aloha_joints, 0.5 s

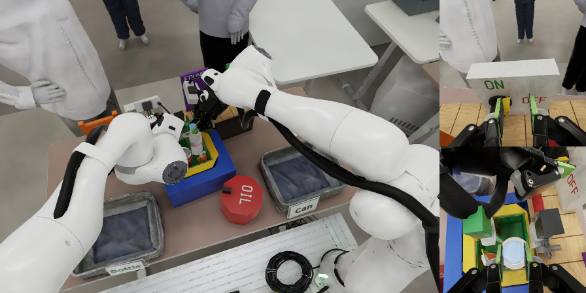R joints 25 11 -1 -98 43 119 -83, 570 -17 240, -1 64 -77, 100 2 0, 31. L joints 0 3 -33 -117 90 142 -105, 647 125 253, 89 16 -42, 17 -98 0, 36. Camera 53 45 988, 48 -15 -86, -29 -96 0
[0.008, 0.057, -0.568, -2.043, 1.564, 2.484, -1.835, 0.41, 0.439, 0.196, -0.021, -1.718, 0.751, 2.076, -1.452, 0.35]

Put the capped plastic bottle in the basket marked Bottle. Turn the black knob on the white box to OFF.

[0.017, 0.068, -0.556, -2.058, 1.646, 2.561, -1.883, 0.41, 0.439, 0.196, -0.021, -1.718, 0.751, 2.076, -1.452, 0.00]
